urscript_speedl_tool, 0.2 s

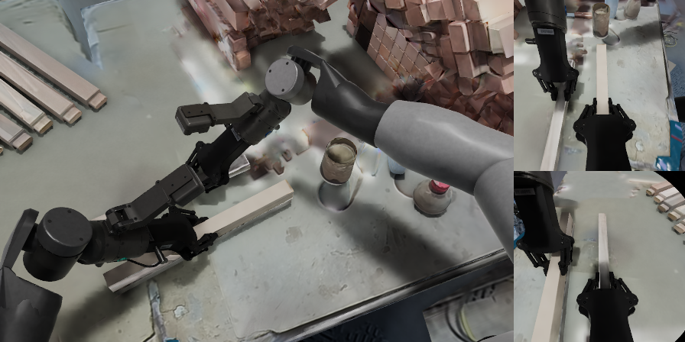R -118 746 391, -68 64 -35, -46 -1 89, 24. L -83 728 293, 63 69 36, 50 -1 -87, 24. Camera 766, 0 87 49, 100 0 0

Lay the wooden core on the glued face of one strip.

speedl(in_tool([0.000, 0.000, 0.000, 0.00, 0.00, 0.00]), a=5) # right
rq_move(255) # right
speedl(in_tool([0.000, 0.000, 0.000, 0.00, 0.00, 0.00]), a=5) # left
rq_move(255) # left
